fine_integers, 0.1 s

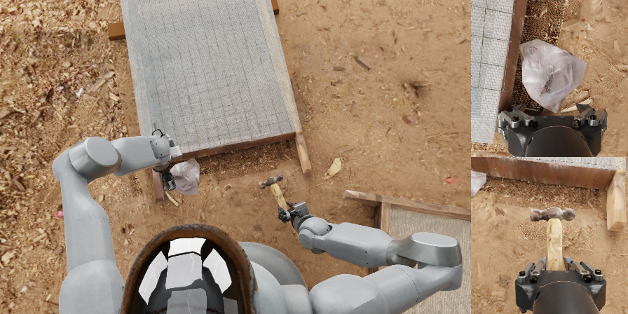R 363 -210 78, 49 22 -84, 40 -91 0, 32. L 476 241 69, -1 3 -100, -92 -38 0, 96. Camera 51 -44 1461, 35 1 -94, 0 -100 -1
36298,-21011,7757,-28466,-6002,-8322,3207,47623,24054,6854,-25962,17305,440,9595

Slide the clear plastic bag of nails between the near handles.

36558,-20867,8041,-28411,-5964,-8478,0,47619,24056,6854,-25956,17309,459,9660
